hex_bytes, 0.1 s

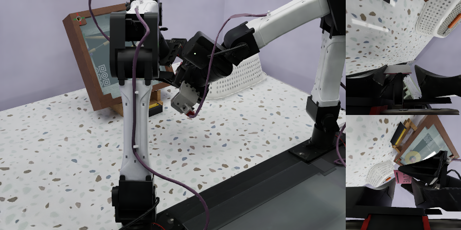R 34 470 1021, -53 59 61, -76 -65 -3, 49. L 26 471 1038, 36 85 38, 36 -50 78, 84. Camera 654, 0 51 86, 100 0 0

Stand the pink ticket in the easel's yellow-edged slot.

8047FE7FE800800800A847F180480180080080007F
